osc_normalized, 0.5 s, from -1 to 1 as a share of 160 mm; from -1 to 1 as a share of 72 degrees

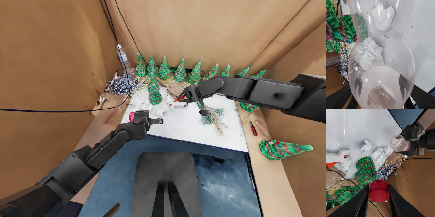R 482 -62 222, 13 69 -71, -49 67 55, 32. L 443 134 93, 67 3 -75, -74 -5 -67, 59. Base. Camera 217 27 589, 50 0 -87, 0 -100 0

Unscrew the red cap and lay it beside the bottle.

[-0.039, -0.140, -0.303, -0.144, 0.069, -0.113, 0.47, -0.045, 0.213, -0.121, 0.189, 0.156, -0.053, -0.06, 0.000, 0.000, 0.000]
